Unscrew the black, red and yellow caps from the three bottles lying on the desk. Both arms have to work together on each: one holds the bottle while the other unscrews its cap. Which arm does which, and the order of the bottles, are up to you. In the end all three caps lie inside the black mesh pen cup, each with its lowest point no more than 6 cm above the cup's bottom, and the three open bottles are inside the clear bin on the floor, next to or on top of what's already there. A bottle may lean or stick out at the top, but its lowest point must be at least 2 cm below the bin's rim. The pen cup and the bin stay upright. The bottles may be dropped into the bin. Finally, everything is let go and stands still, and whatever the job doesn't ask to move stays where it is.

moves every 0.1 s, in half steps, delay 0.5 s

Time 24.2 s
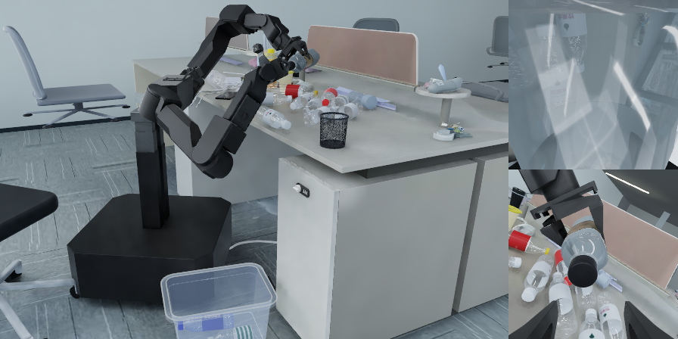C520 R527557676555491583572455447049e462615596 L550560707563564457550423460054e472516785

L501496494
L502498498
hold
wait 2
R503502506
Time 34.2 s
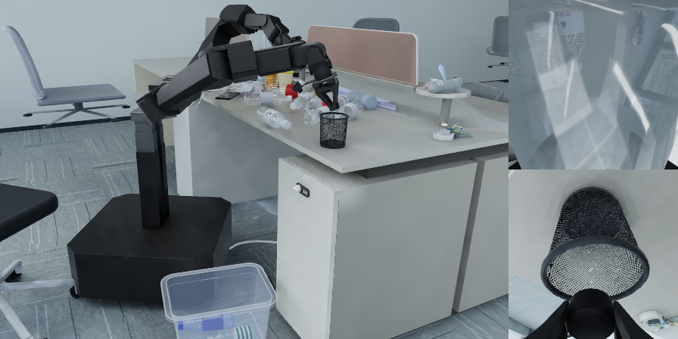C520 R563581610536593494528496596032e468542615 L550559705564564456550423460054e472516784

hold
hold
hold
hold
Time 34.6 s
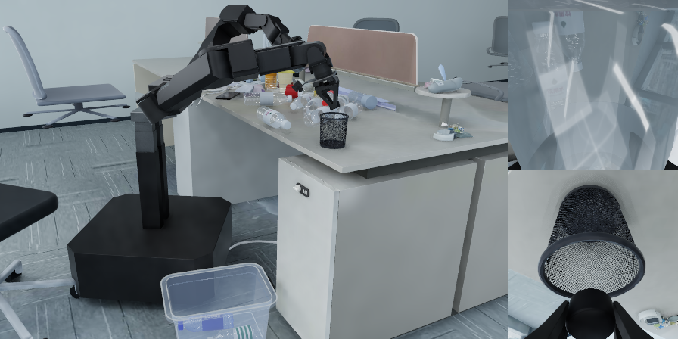C520 R564580611536593493527496596032e468542615 L550559705564564456550423460054e472516784

R502506500
R502512502500502502490
R504532502501504508490
R508548501501504510490
R512566499501506514490
R512572497502508516490
R512558497501506512490
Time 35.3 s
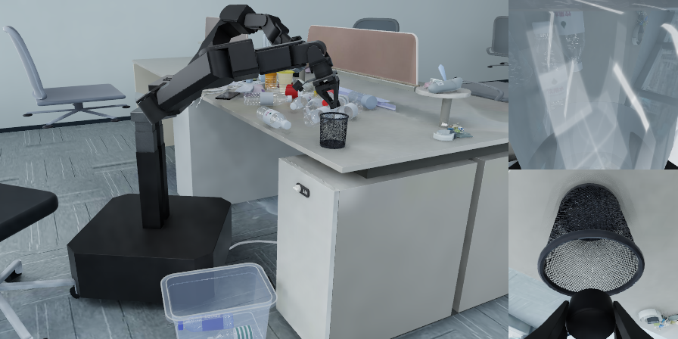C520 R564580611536593492529497596032e469542616 L550559705564564456550423460054e472516784

R510546497501504508490
R506530495e512524495
R504524498e507520491
R505518506506498499490
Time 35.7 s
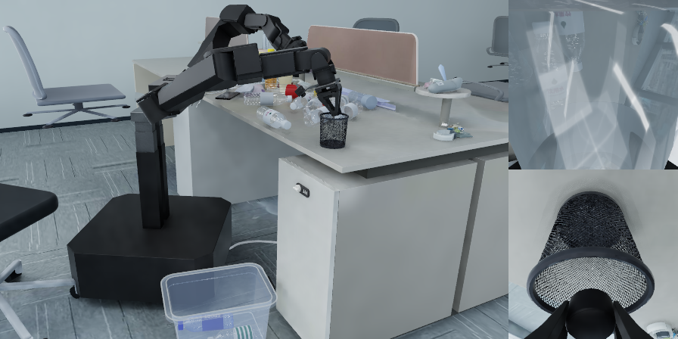C520 R566589611529595491533499594032e473545618 L550559705564564456550423460054e472516784

R500510498
R498508498
R498508498
R498508500504500500514
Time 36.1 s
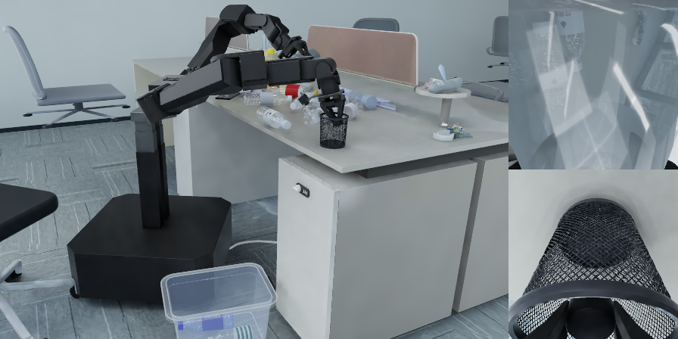C520 R567595610525596489534501594032e476548619 L550559705564564456550423460054e472516784

R500508500504500500508
R498508500502500502505
R498508498
R500504498
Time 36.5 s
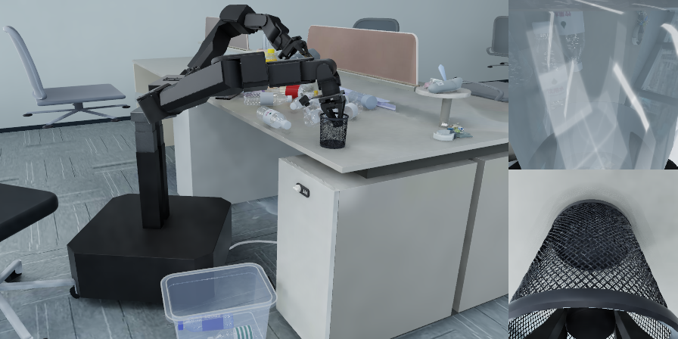C520 R567595610525596490534501594032e477549619 L550559705564564456550423460054e472516784

hold
hold
hold
hold
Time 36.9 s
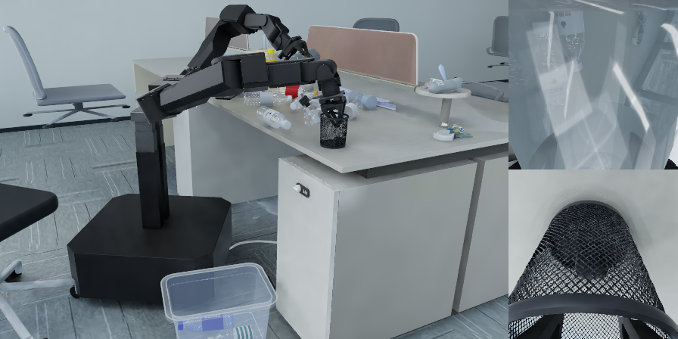C520 R568595611525596491534500594040e477549619 L550559705564564456550423460054e472516784

hold
hold
hold
hold
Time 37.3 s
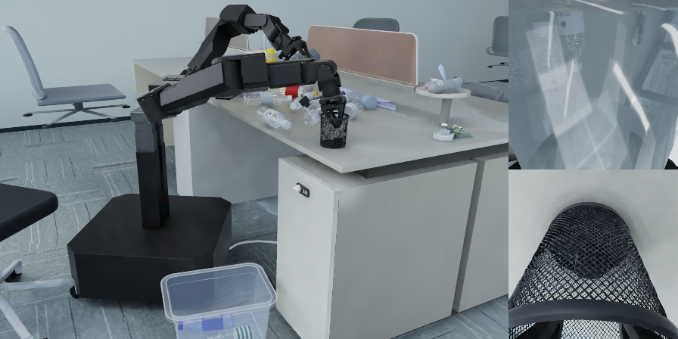C520 R568596611525596491534500594040e477549619 L550559705564564456550423460054e472516784

R498488498498500498500
R496476498
R492452501497498494500
R490424501495500490500
R487422505499500488500
R486438516504498485500
R483464526518498482500
R480474534528496477500
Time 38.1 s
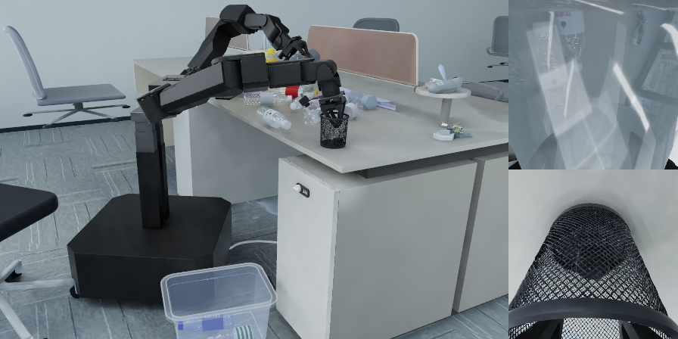C520 R567594611525596491534500594040e476549619 L550559705564564456550423460054e472516784

R469482548538496478500
R460486561548496479500
R457490567553496484505
R451496570555496490505e450538443
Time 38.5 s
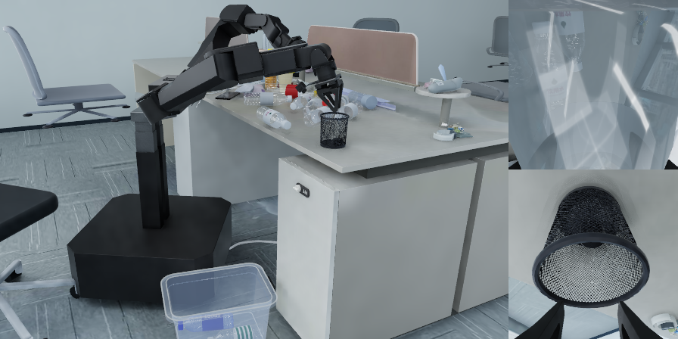C520 R565581612536593496537490593040e469545615 L550559705564564456550423460054e472516784

R453504571554496494508e458544450
R449500568552496498505
R450496574557498502500
R449496572557500504500
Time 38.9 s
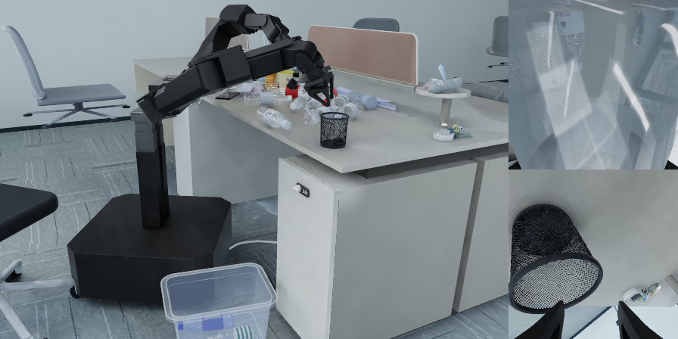C520 R558577621550582528534452581041e459549603 L550559705564564456550423460054e472516784

R450492574555498506500
R448490574555500510500
R452484578556500514500
R450484578554498518500
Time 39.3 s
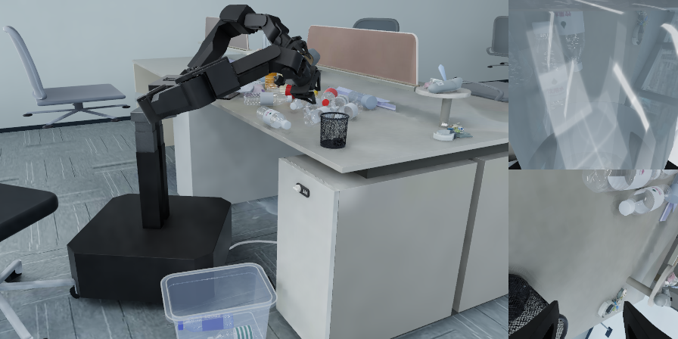C520 R551576633552564556534424555048e451558594 L550559705564564456550423460054e472516784

R454480581555500524500
R457478583553502527500
R459474589549502529500
R458476593546500533500
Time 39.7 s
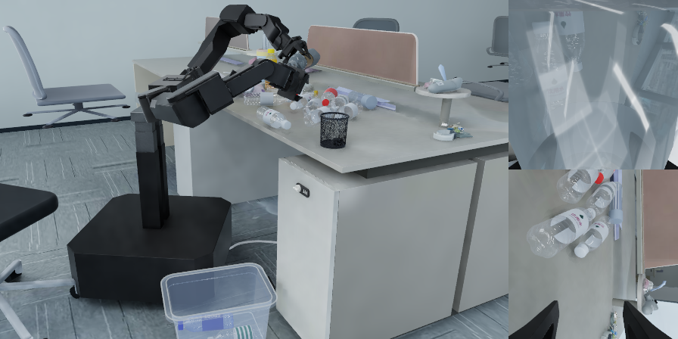C520 R540572649550532580543410508048e446570587 L550559705564564456550423460054e472516784

R463476588537498530500e521520506
R467482588529496525500e531518511
R485486586520494518500
R492494591509492511500
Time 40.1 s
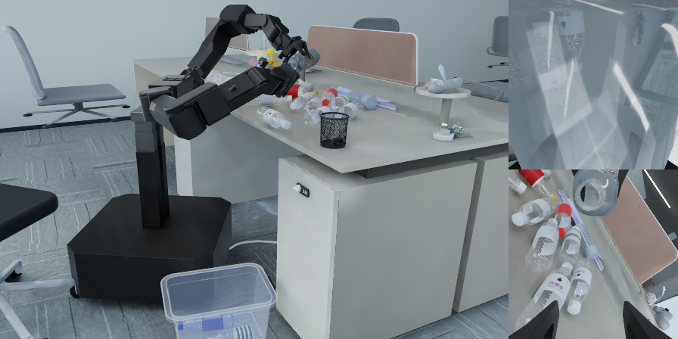C520 R534564664551503586560427467048e445576585 L550559705564564456550423460054e472516784

R509496582505494506500
R514500575498492500500
R512502559498494500500
R512502539
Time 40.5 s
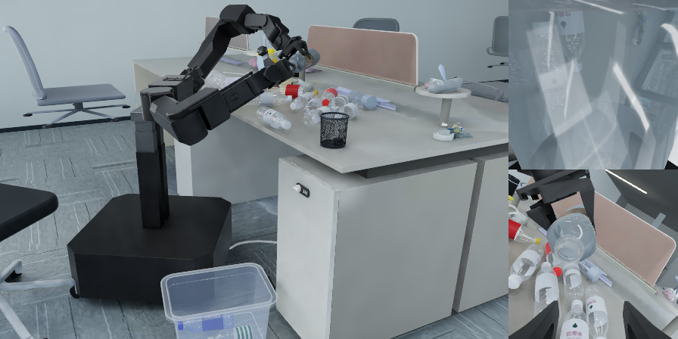C520 R532559673556492582569450448048e448579586 L550559705564564456550423460054e472516784

R508504519
R504504516
R500504516
R500506516
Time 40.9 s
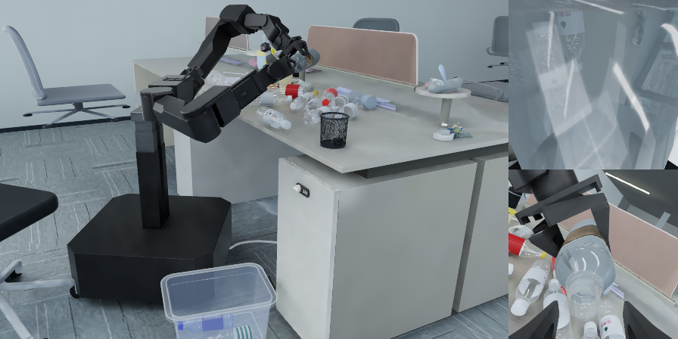C520 R534557687554491584573455448048e457579590 L550559705564564456550423460054e472516784

R499502512498498500491
R499498506498498500491
R498496502500500498482
R500498502500500498482e504508502
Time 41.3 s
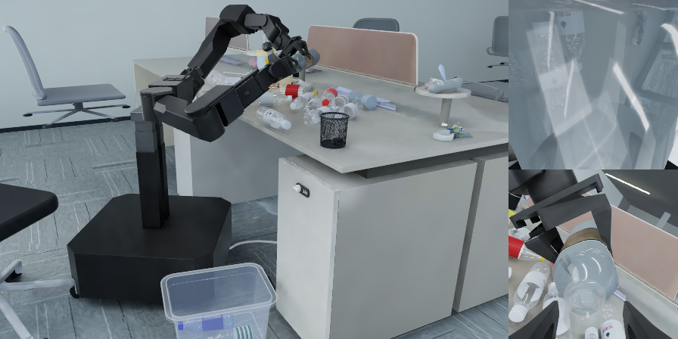C520 R535557688555491583573455448048e459579591 L550559705564564456550423460054e472516784

R498502502498498500482
R498500500502500500484
R500500500502500500491
R498502500500500500491
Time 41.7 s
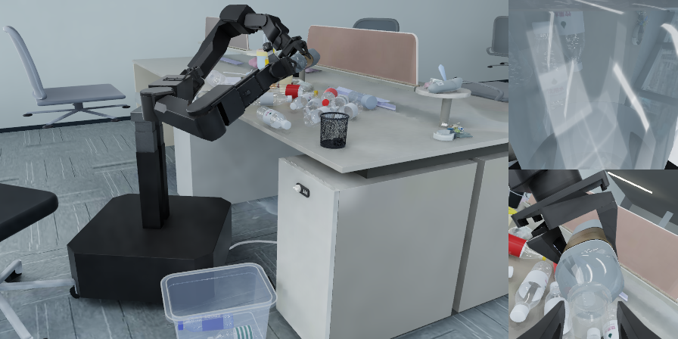C520 R536557689554492584573455448032e460578592 L550559705564564456550423460054e472516784

R498502500500500500491
hold
hold
hold
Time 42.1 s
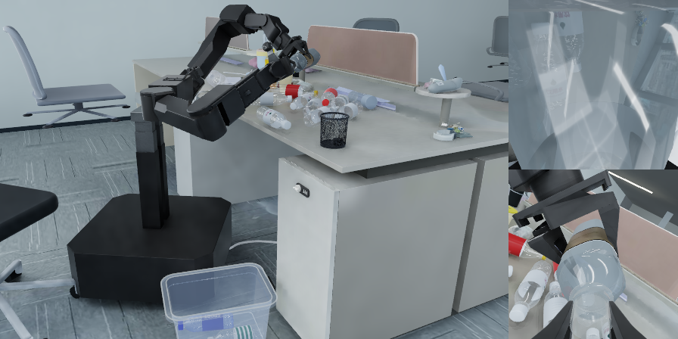C520 R535558690554492584573454449026e461579592 L550559705564563457550423461054e472516784

hold
L500500498500502500526
L500500498500502500526
L502502500500500500517
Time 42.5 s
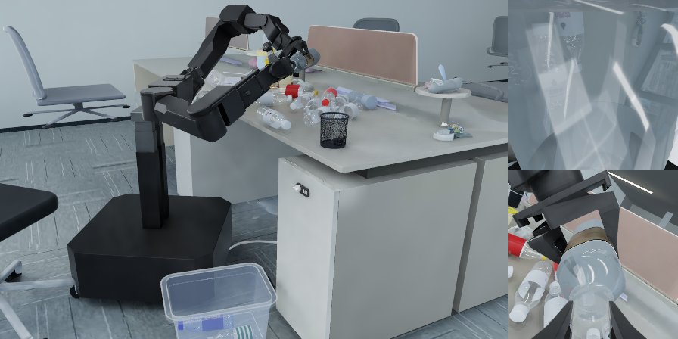C520 R535558690554492584573454449026e461579592 L550559705564563457550423460055e472516784

hold
hold
hold
hold
R495500490 L498496502
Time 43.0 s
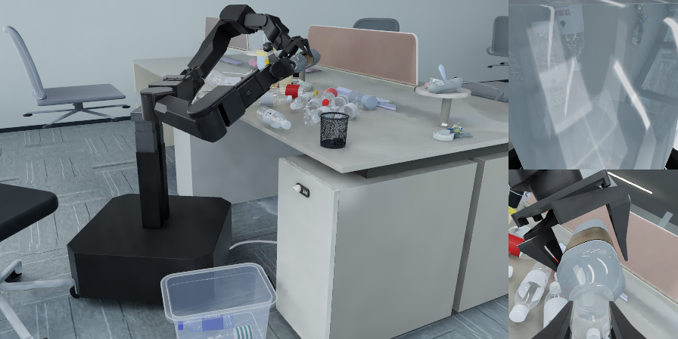C520 R536558690554492584573455448026e461579592 L550559705563564456550423460078e472516784

R490500479 L494492505
R473504455 L487486507
R458506430 L479476510
R434508412497504506490 L472468519
R416510410491504513490 L466468524
R400510412487506511490 L467478530500498504500
R391508417485506514490e362508468 L473482533501494506500
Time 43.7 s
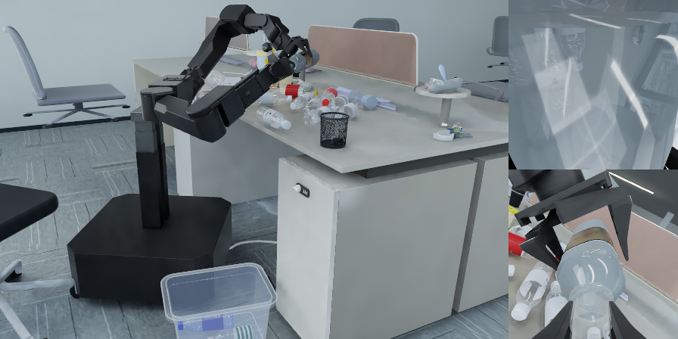C520 R533558687553492584573454449026e456580590 L549559706563564456550423460079e471515785

R385510422487508513490e355512477 L481492544501490512500
R387514424489510513490 L484500556502486516500
R386532428488510515490 L496504573502478518500
R388528431489512513490 L497504581500474520500
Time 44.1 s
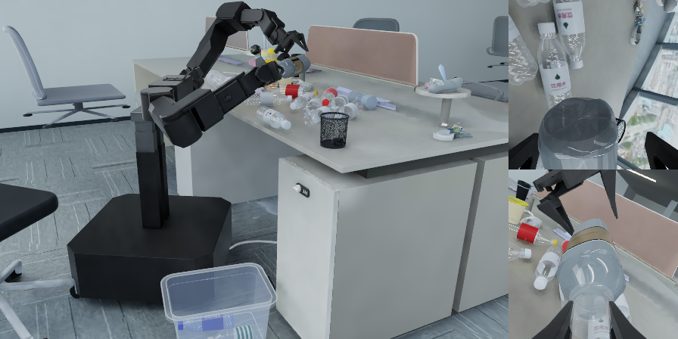C520 R521561671556499583575458449026e438580583 L545554709564564457551423460079e467513788

R388534433491514513490 L503504584500472520500
R391538435491516511490 L505506586498470520500
R395556437492518515490 L509510586498468520500
R399568440492518517490 L507514586496466521500
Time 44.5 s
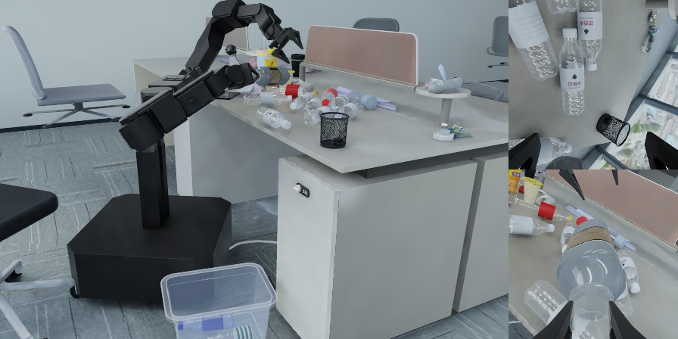C520 R496565653559515579578463449026e405582580 L540553719559573464563431465079e462512791

R408584445494520519490e368486582 L509516584496464521500
R416592447494522519490e386490585 L507516584496464521500
R420606452494520521490 L509518582494462519500e498506520
R427604457496520515490 L509520582494462517500e499508524
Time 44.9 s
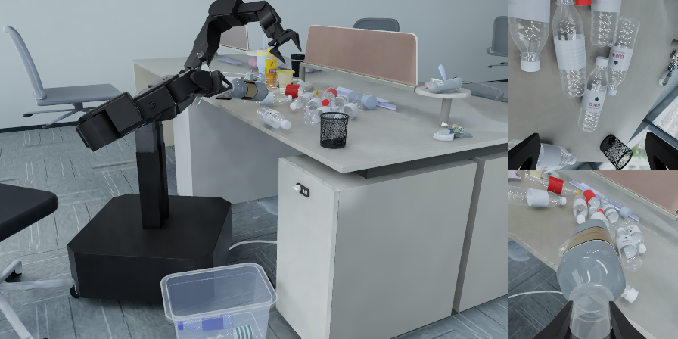C520 R474572639565526571575465444025e375582588 L540556735552582476580443479079e459511794

R436604463501520512490 L506524580492462519500
R442612466501520512490 L506526580494460519500
R452616469501520512490 L508524578494458517500
R461616470503520510490e467570552 L506524578492456515500
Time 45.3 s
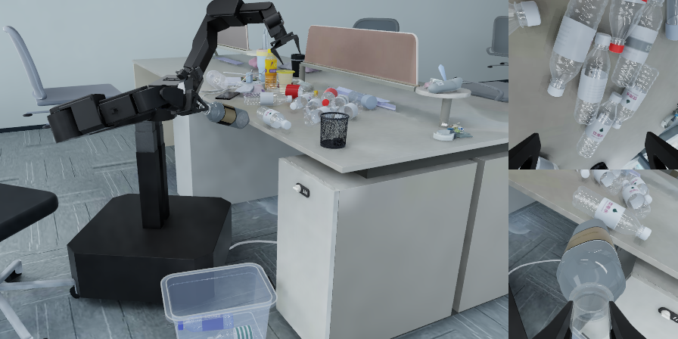C520 R456592627570541559571470436025e352583603 L540561750543589486590457502079e458511796

R471620473503522508490e475576547 L506524578494456515500
R477624470505524510490 L502526576494458515500
R485624475505524510490 L506528574492458515500
R493628475505524510490 L504528574492456515500
